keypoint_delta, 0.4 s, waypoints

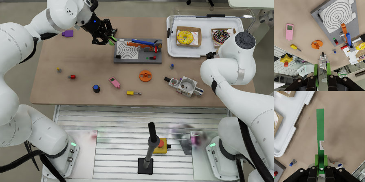R 360 919 537, 1 97 24, 52 20 -83, 13. L -119 825 634, 56 82 -8, 43 -21 88, 20. Camera 1051, 0 91 42, 100 0 0

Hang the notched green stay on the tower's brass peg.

R372489481502474548500473581 L554488515523482489537465473
